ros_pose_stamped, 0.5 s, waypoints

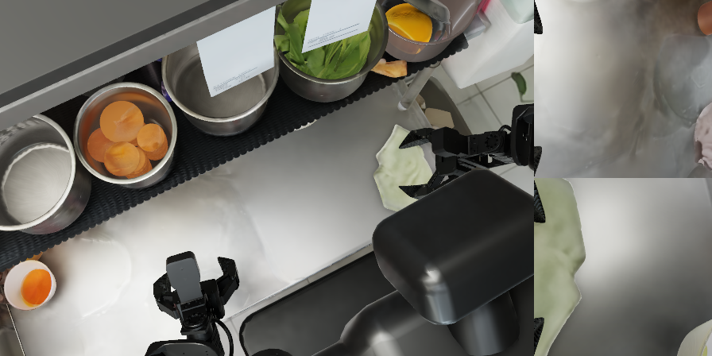R 268 -206 15, 33 57 -76, 87 -50 0, 85. L 269 270 109, 60 -11 -79, -18 -98 0, 94. Camera 105 194 1273, 21 -11 -97, -45 -89 0
right_pose: {position: {x: 0.2685, y: -0.2064, z: 0.0148}, orientation: {x: -0.811, y: -0.470, z: -0.301, w: 0.174}}
right_gripper: {position: 0.0846}
left_pose: {position: {x: 0.2694, y: 0.2703, z: 0.1093}, orientation: {x: 0.943, y: -0.086, z: 0.321, w: 0.028}}
left_gripper: {position: 0.0941}

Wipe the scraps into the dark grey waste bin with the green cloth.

right_pose: {position: {x: 0.2528, y: -0.2115, z: 0.0582}, orientation: {x: -0.812, y: -0.472, z: -0.293, w: 0.179}}
right_gripper: {position: 0.0945}
left_pose: {position: {x: 0.2693, y: 0.2701, z: 0.1093}, orientation: {x: 0.945, y: -0.087, z: 0.315, w: 0.026}}
left_gripper: {position: 0.0939}
